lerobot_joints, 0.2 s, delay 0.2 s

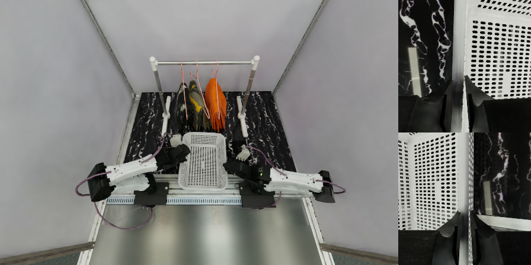R joints 74 37 23 -37 34 79, 116 -124 103, 68 36 -63, -5 -84 -54, 12. L joints -60 60 37 -34 -30 -56, 175 124 103, 66 -16 -73, 1 -98 22, 13. Camera -171 7 963, 50 2 -86, 1 -100 -2
{"right_j1.pos": 74.4, "right_j2.pos": 37.3, "right_j3.pos": 23.2, "right_j4.pos": -36.8, "right_j5.pos": 34.0, "right_j6.pos": 78.7, "right_grip.pos": 14, "left_j1.pos": -60.5, "left_j2.pos": 60.4, "left_j3.pos": 36.9, "left_j4.pos": -34.4, "left_j5.pos": -29.8, "left_j6.pos": -56.5, "left_grip.pos": 15}

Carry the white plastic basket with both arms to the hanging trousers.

{"right_j1.pos": 74.8, "right_j2.pos": 43.0, "right_j3.pos": 19.9, "right_j4.pos": -34.5, "right_j5.pos": 34.4, "right_j6.pos": 76.6, "right_grip.pos": 0, "left_j1.pos": -61.4, "left_j2.pos": 61.9, "left_j3.pos": 34.2, "left_j4.pos": -30.7, "left_j5.pos": -29.4, "left_j6.pos": -56.9, "left_grip.pos": 0}
